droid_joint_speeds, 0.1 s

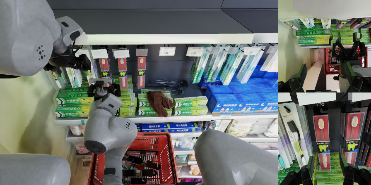R joints -36 -98 106 -144 41 181 69, 451 117 253, 100 0 -2, 0 -100 -2, 63. L joints -4 -62 -9 -161 -4 125 -8, 345 211 377, 46 0 -89, 1 -100 0, 88. Camera -151 0 733, 73 -5 -68, -5 -100 1

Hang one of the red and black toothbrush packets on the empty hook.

[-0.11, -0.02, -0.02, 0.08, -0.07, 0.01, 0.11, 0.29, 0.00, 0.00, 0.00, 0.00, 0.00, 0.00, 0.00, 0.00]
